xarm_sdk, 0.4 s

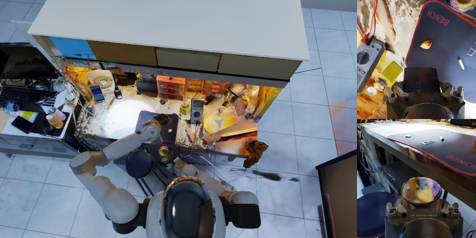R 405 132 -92, 63 59 -50, 68 -73 0, 71. L 559 101 112, 57 -24 -79, -14 91 -38, 82. Camera 1 14 1351, 42 0 -91, -3 -100 -1
right.set_servo_cartesian([404.9, 132.4, -91.9, 179.9, -59.8, 43.0])
right.set_gripper_position(592)
left.set_servo_cartesian([558.6, 100.6, 111.6, -154.2, 29.3, -157.9])
left.set_gripper_position(681)

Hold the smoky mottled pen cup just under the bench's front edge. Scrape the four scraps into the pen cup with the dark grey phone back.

right.set_servo_cartesian([407.6, 131.5, -89.4, 179.8, -60.1, 43.0])
right.set_gripper_position(433)
left.set_servo_cartesian([558.8, 85.1, 115.9, -159.9, 31.0, -167.5])
left.set_gripper_position(500)
